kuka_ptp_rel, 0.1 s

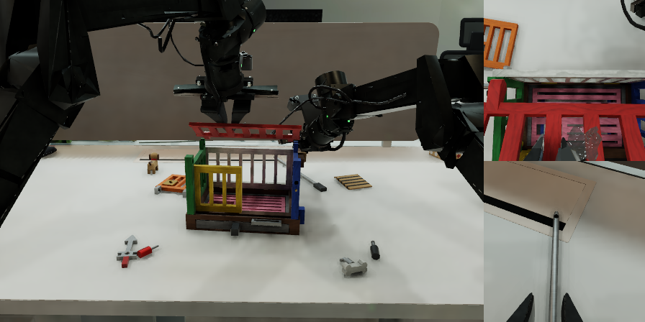R joints 13 151 135 -19 -7 -6, 681 -122 63, 75 30 -59, 38 -93 1, 21. L joints -35 131 139 -70 -15 -24, 469 36 173, 50 -5 -87, -11 -99 0, 12. Camera -228 17 343, 95 0 -32, 0 -100 0

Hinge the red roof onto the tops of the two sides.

R: GRIP(21.7)
L: PTP_REL {A1 -0.01, A2 -0.58, A3 -1.67, A4 1.18, A5 -0.16, A6 0.00}
L: GRIP(0.0)
